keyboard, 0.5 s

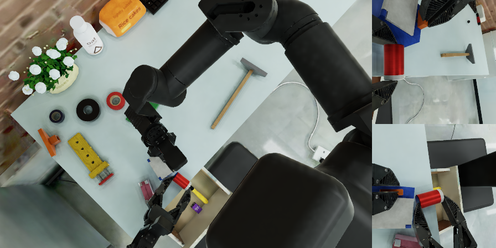R -51 910 46, 23 93 -30, -78 -1 -62, 10. L -20 965 -37, 48 47 74, 78 17 -61, 61. Camera 998, 0 99 17, 100 0 0

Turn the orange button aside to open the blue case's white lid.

R> r1 w1 z15 L> d6 r26 s10 x41
